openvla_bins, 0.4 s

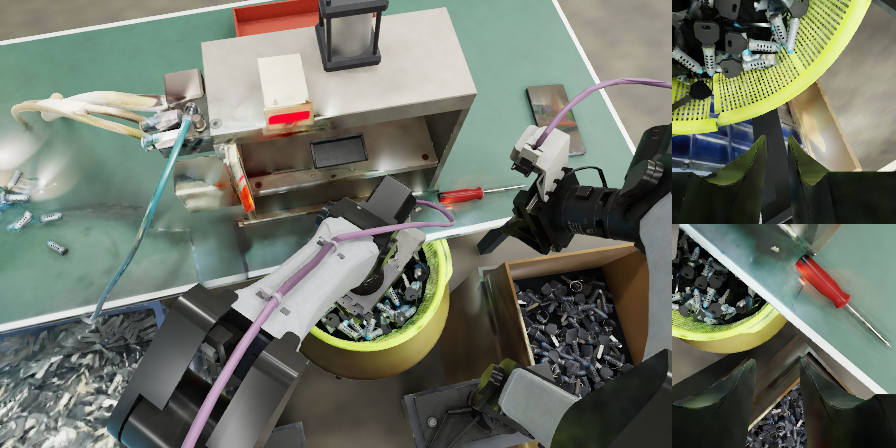R 251 -8 641, -56 -14 82, 61 -74 29, 32. L 31 137 700, 16 43 89, 75 52 -40, 15. Camera 729, 0 -36 -93

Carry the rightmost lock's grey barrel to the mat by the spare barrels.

128 128 128 128 128 128 97 145 135 151 130 138 161 42
